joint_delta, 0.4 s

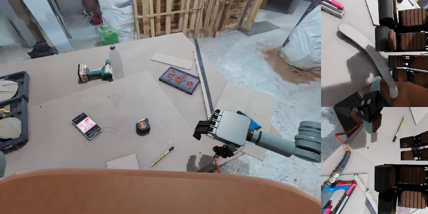R joints 151 -34 -5 103 -144 -21 17, 325 -198 143, 2 -2 -100, -77 -64 0, 58, tips -74 -68 112, -85 -135 118, -63 -150 116, -14 -81 61, 5 -92 52. L joints -114 -67 -105 -96 -75 -88 89, 62 140 1, 27 2 -96, 57 -81 15, 14, tips -67 82 99, -71 112 107, -44 110 99, -12 82 61, 8 92 53. Torso joints 229. Base. Camera 60 -2 687, 61 0 -79, 3 -100 3

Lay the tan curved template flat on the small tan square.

R500500500500500500500502t500500500i500501500r500500501l500500501 L482509510453501503534498t500500500i500500500r500500500 B500500500
